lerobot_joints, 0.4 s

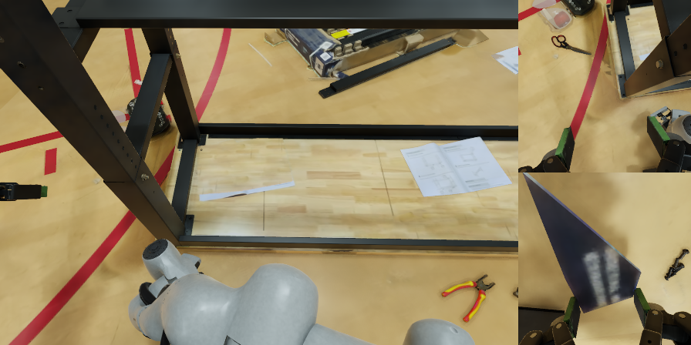R joints 79 52 -13 -103 33 133 18, 181 213 78, -31 -17 -93, 44 -90 1, 67. L joints 10 -52 24 -152 5 128 29, 351 500 588, 48 -2 -88, -2 -100 1, 88. Camera 76 -5 1118, 53 2 -85, 2 -100 -1
{"right_j1.pos": 78.6, "right_j2.pos": 51.6, "right_j3.pos": -12.7, "right_j4.pos": -102.9, "right_j5.pos": 32.7, "right_j6.pos": 132.7, "right_j7.pos": 18.0, "right_grip.pos": 77, "left_j1.pos": 10.0, "left_j2.pos": -51.9, "left_j3.pos": 23.7, "left_j4.pos": -151.7, "left_j5.pos": 4.9, "left_j6.pos": 128.1, "left_j7.pos": 29.2, "left_grip.pos": 100}

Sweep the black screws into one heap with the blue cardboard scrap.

{"right_j1.pos": 77.5, "right_j2.pos": 59.4, "right_j3.pos": -10.4, "right_j4.pos": -98.4, "right_j5.pos": 34.5, "right_j6.pos": 137.7, "right_j7.pos": 16.7, "right_grip.pos": 62, "left_j1.pos": 10.0, "left_j2.pos": -51.9, "left_j3.pos": 23.7, "left_j4.pos": -151.7, "left_j5.pos": 4.9, "left_j6.pos": 128.1, "left_j7.pos": 29.2, "left_grip.pos": 100}
